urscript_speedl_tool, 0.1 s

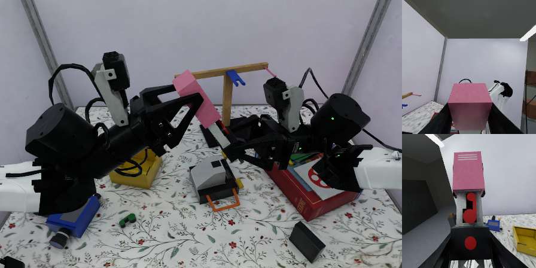R 50 307 332, -96 -15 -23, -25 17 95, 50. L -18 206 332, 83 -47 30, 25 -16 -96, 50. Camera 647, -1 65 76, 100 1 0

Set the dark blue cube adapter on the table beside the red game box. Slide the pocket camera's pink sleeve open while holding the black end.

speedl(in_tool([-0.013, 0.007, -0.002, -0.01, -0.01, 0.02]), a=5) # right
rq_move(159) # right
speedl(in_tool([-0.011, -0.003, 0.005, 0.00, 0.00, 0.00]), a=5) # left
rq_move(159) # left
